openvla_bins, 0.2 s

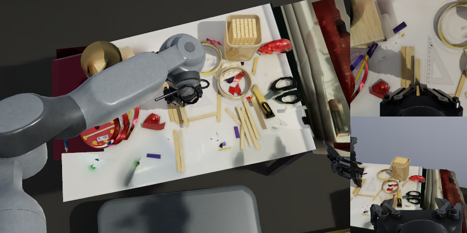R 350 38 898, -27 -56 78, 93 -35 7, 89. L 19 -30 1145, 0 28 96, 98 -21 6, 8. Camera 1121, 0 -28 -96

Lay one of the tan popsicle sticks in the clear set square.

128 128 128 128 128 128 255 127 126 133 128 128 128 0
